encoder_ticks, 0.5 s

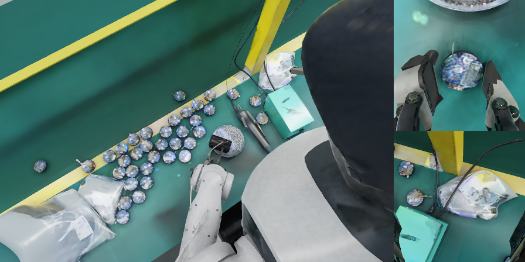R joints -109 -77 123 -134 -52 -29 63, 350 -342 212, 76 22 -61, 29 -96 2, 121. L joints 94 -68 -48 -115 82 -7 -72, 215 63 17, 19 -25 -95, -79 -62 0, 43. Camera 102 214 1019, 26 -17 -95, -54 -84 0
804,1167,3453,529,1457,1715,2761,121,3117,1270,1500,734,2982,1970,1233,43

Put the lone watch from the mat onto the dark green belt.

804,1167,3453,529,1457,1715,2761,121,3118,1272,1496,695,2978,1973,1196,32
